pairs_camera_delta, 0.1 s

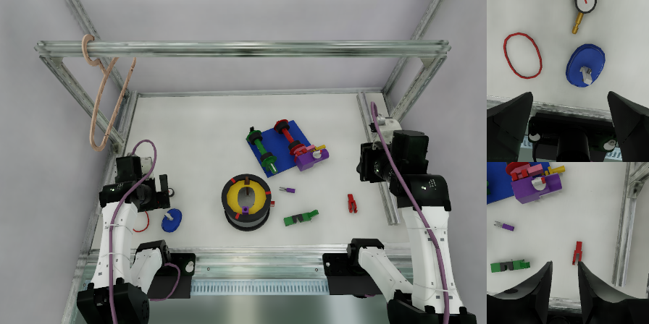R 341 10 789, -5 -30 95, 99 -11 2, 30. L -289 137 902, -5 10 99, 99 -15 6, 85. Camera 969, -4 -51 -86

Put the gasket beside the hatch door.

R: position x=+0 y=+0 z=+0 rotation rx=-0.1 ry=+0.0 rz=+0.0 grip=-1 | L: position x=-44 y=+36 z=-10 rotation rx=-9.4 ry=-1.4 rz=-6.8 grip=+1
